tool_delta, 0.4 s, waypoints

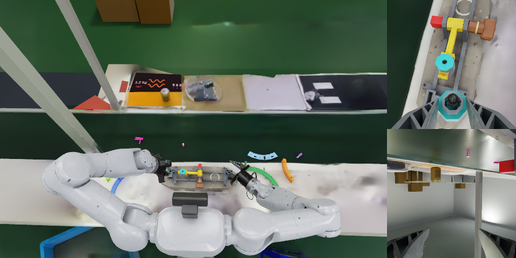R 162 1156 494, -68 14 72, -73 -1 -69, 45. L -153 1099 437, 40 90 20, 20 13 -97, 26. Camera 1317, -2 85 53, 100 2 0

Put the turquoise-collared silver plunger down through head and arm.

R501500500500500500501 L539492522498510495475
